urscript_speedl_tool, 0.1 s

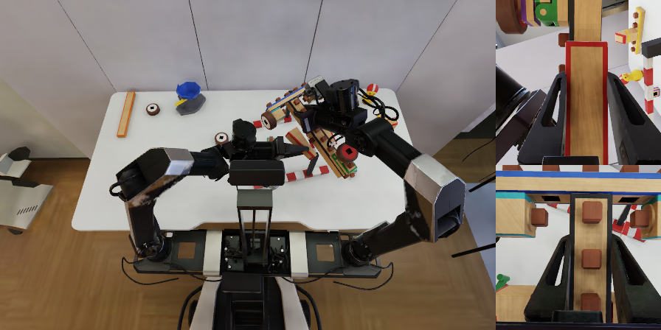R 138 596 492, -47 54 70, 82 -2 57, 31. L 135 637 384, 99 14 9, -16 96 24, 31. Camera 859, -2 88 47, 100 2 0

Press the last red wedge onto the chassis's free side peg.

speedl(in_tool([0.000, 0.000, 0.000, 0.00, 0.00, 0.00]), a=5) # right
rq_move(255) # right
speedl(in_tool([-0.004, 0.000, -0.002, 0.00, 0.00, 0.00]), a=5) # left
rq_move(255) # left
